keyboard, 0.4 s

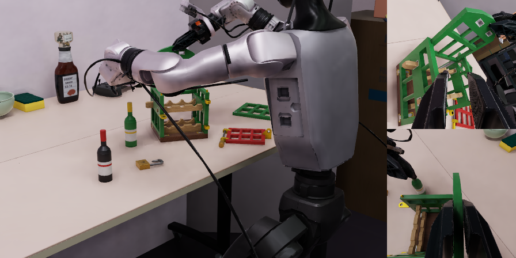R -47 245 1386, -83 51 -22, -26 0 97, 9. L -106 293 1275, 37 24 90, 68 -73 -8, 19. Camera 466, 0 32 95, 100 0 0

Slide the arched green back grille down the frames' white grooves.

R> f40 x9 L> x1
